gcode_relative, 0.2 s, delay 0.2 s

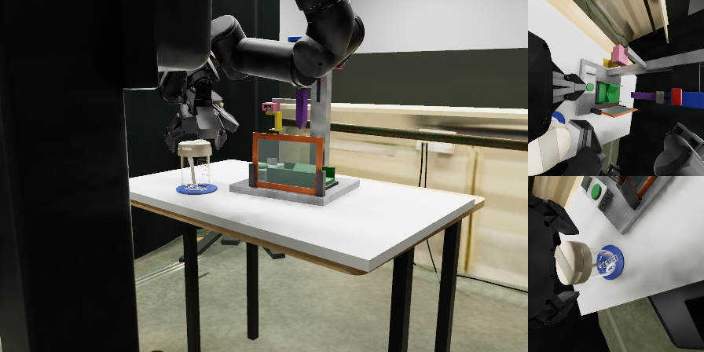R 175 161 97, 24 42 -87, -87 50 0, 103. L 301 159 153, 21 -79 -58, -97 -26 1, 0. Camera -553 -718 276, 73 65 -21, 67 -75 0

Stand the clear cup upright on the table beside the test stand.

T1 G91 G1 X2.9 Y-9.0 Z30.8 A0.0 B0.0 C0.0 S102.0
